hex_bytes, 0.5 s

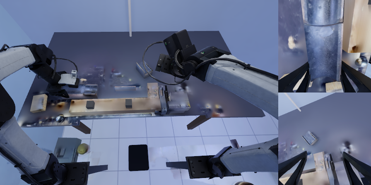R 149 435 371, 1 77 63, 96 16 -22, 91. L -346 566 321, 18 98 -3, 4 -4 -100, 63. Camera 612, 2 87 49, 100 -2 0

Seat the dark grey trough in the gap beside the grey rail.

8008008008008008001137FF80480A80A8017FFC43
